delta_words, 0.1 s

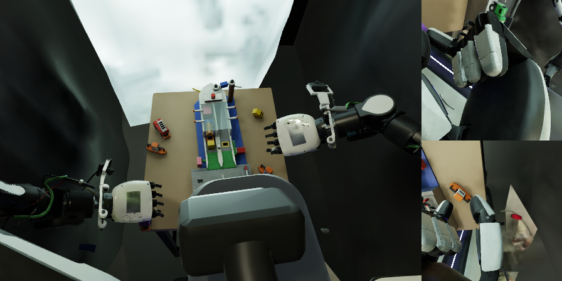R 212 639 353, 1 97 -25, 100 1 9, 28, tips 43 100 66, 46 46 72, 22 75 5, 35 74 -9, 46 75 -28. L -171 712 203, 12 94 -32, 99 -8 13, 0, tips 40 -86 67, 38 -59 69, 22 -73 14, 35 -74 -2, 50 -73 -16. Camera 765, 1 86 51, 100 -1 0

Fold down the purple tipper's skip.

R right 0 open 3t500500500i500501500 L left 1 down 13 away 6 tipaway 0t500499500i500500500
